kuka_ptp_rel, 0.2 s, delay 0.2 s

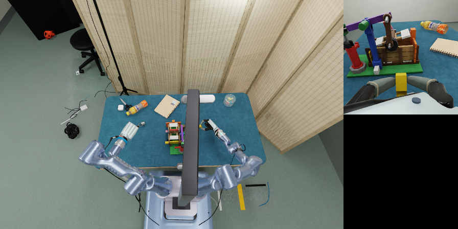R joints 20 -94 49 -66 47 -20 259, 465 -176 117, 0 95 -31, 100 -1 -4, 16, tips -6 77 132, -4 117 139, -12 86 85, -30 86 81, -49 91 78. L joints -51 -33 30 -122 84 80 26, 352 317 270, 32 6 -94, 82 -51 25, 64, tips -8 54 136, -7 137 145, 5 86 85, 23 87 81, 41 93 78. Camera -154 43 1403, 49 1 -87, -1 -100 -1

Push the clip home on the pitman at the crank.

R: PTP_REL {A1 0.05, A2 -2.05, A3 -0.50, A4 0.58, A5 0.44, A6 -2.41, A7 1.30}
R: GRIP(0.0)
L: GRIP(70.1)
